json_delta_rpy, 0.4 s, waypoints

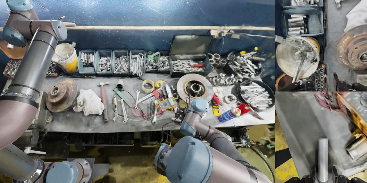R 313 -336 16, 0 0 -100, 96 -29 0, 34. L 647 505 321, 10 19 -98, -99 0 -11, 36. Camera 52 -14 973, 45 -2 -89, 0 -100 2

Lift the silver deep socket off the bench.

{"right": {"position": {"x": -0.7, "y": 0.7, "z": -0.1}, "rotation": {"roll": -0.1, "pitch": 0.1, "yaw": -1.0}, "grip": 0.35}, "left": {"position": {"x": -0.2, "y": -0.5, "z": -0.3}, "rotation": {"roll": -0.1, "pitch": 0.0, "yaw": 0.1}, "grip": 0.40}}
